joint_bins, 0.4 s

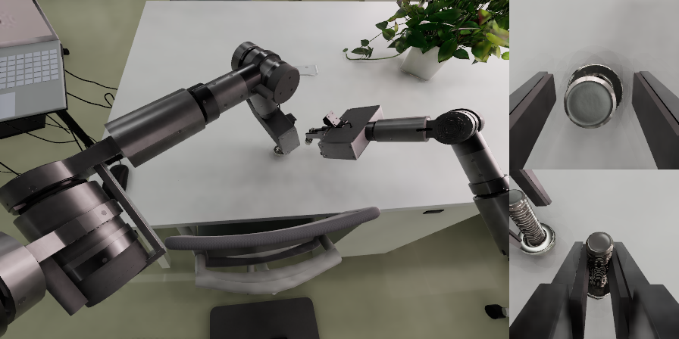R joints 130 -80 -110 -75 45 66 -29, 606 -123 80, 54 54 -65, 71 -71 1, 9. L joints -139 -109 149 -48 -37 68 11, 604 -41 53, 15 -35 -93, -91 -42 0, 37. Camera 207 97 560, 52 -9 -85, -10 -99 5

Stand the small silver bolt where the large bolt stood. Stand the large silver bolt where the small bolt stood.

128 128 128 128 128 128 128 7 128 131 128 119 127 135 125 119
